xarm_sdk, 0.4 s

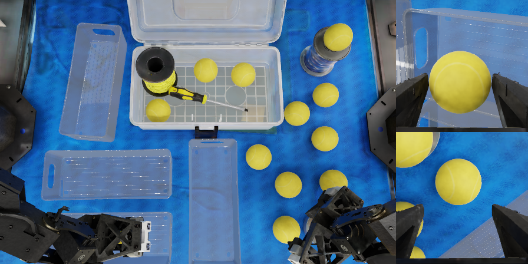R -199 -187 92, -12 18 -98, -76 62 20, 61. L -214 132 96, -13 -34 -93, -8 94 -33, 53. Camera -137 10 678, 20 0 -98, 1 -100 0
right.set_servo_cartesian([-198.8, -187.4, 92.2, 168.2, 3.6, -130.0])
right.set_gripper_position(832)
left.set_servo_cartesian([-214.2, 132.3, 96.0, -160.5, -8.7, -178.3])
left.set_gripper_position(720)

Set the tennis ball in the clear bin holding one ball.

right.set_servo_cartesian([-204.3, -178.2, 40.8, 168.1, 3.5, -130.0])
right.set_gripper_position(850)
left.set_servo_cartesian([-222.5, 114.5, 48.1, -160.6, -8.6, -178.3])
left.set_gripper_position(640)
